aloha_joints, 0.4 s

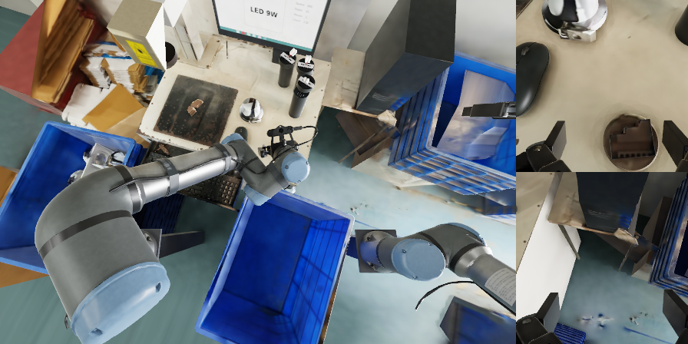R joints -73 -53 -113 -77 82 15, 366 -543 421, 48 -1 -88, -2 -100 1, 87. L joints -143 -121 -99 -33 121 -61, 413 -65 86, 56 12 -82, 20 -98 0, 85. Camera 102 0 868, 24 0 -97, 0 -100 0
[-2.494, -2.119, -1.732, -0.573, 2.116, -1.061, 0.97, -1.280, -0.922, -1.965, -1.347, 1.425, 0.257, 1.00]

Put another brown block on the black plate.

[-2.519, -2.134, -1.694, -0.627, 2.130, -1.120, 0.97, -1.280, -0.922, -1.965, -1.347, 1.425, 0.257, 1.00]
